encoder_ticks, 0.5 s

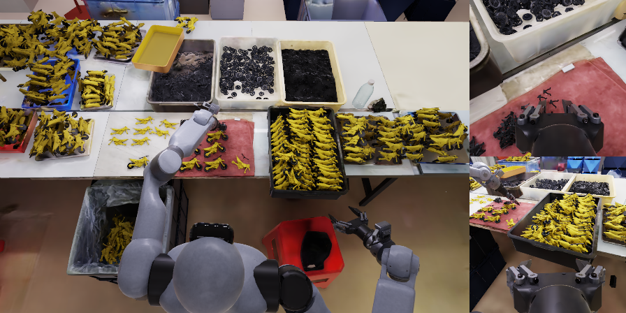R joints -132 49 108 121 51 -35 -55, 300 -451 206, 74 32 -59, 39 -92 -1, 90. L joints -25 -87 99 -26 -115 35 10, 812 43 17, 49 -26 -83, -47 -88 0, 33. Camera -85 -47 1274, 49 1 -87, 5 -100 1
549,2604,3278,3423,2628,1653,1426,90,1766,1061,3174,1756,745,2446,2158,33

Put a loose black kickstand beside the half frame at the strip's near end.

549,2604,3278,3423,2628,1653,1426,90,1770,1069,3174,1740,743,2434,2145,34
